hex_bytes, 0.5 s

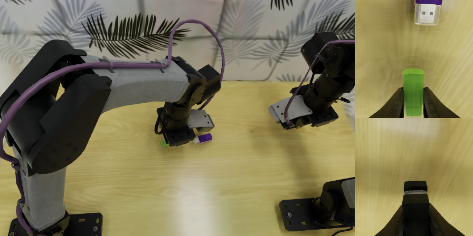R 333 558 309, 0 100 -2, -30 1 96, 18. L 10 609 275, -6 100 -5, 34 -3 -94, 18. Camera 652, 3 87 49, 100 -4 0

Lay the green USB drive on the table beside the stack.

800800800800800800F196677868C08187FB805E01
